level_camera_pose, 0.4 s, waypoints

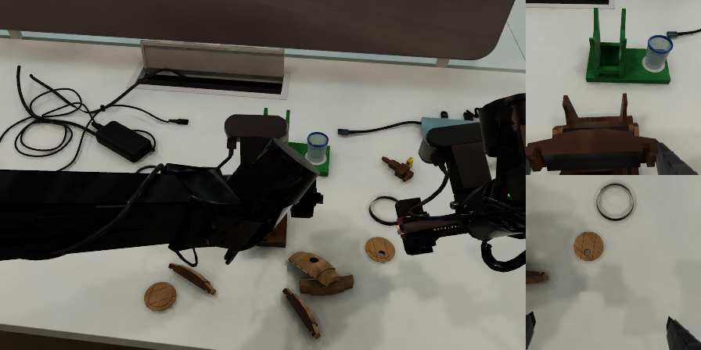R 226 462 344, -8 88 46, 99 0 17, 88. L -5 494 449, 7 56 82, 100 -1 -8, 80. Camera 611, 0 73 69, 100 0 0
R556615336492588546599500517088 L499623362507556582600499492080

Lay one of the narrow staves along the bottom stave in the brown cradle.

R556615336492588546599500516088 L498622363506554584600499493068
